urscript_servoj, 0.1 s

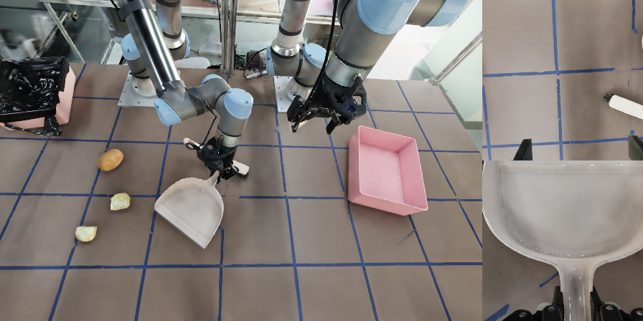R joints 119 -67 105 -138 -109 62, 518 -34 98, 28 -20 -94, -57 -82 0, 27. L joints -92 -92 -85 -92 89 -1, 507 214 366, 1 -2 -100, 0 -100 2, 88. Camera 860 -6 820, -50 8 -86, 2 100 8
servoj([2.0773, -1.1690, 1.8276, -2.4028, -1.8999, 1.0822]) # right
rq_move(175) # right
servoj([-1.6138, -1.6052, -1.4782, -1.5971, 1.5534, -0.0203]) # left
rq_move(0) # left

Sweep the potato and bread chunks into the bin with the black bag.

servoj([2.0768, -1.1854, 1.8193, -2.3836, -1.8994, 1.0815]) # right
rq_move(255) # right
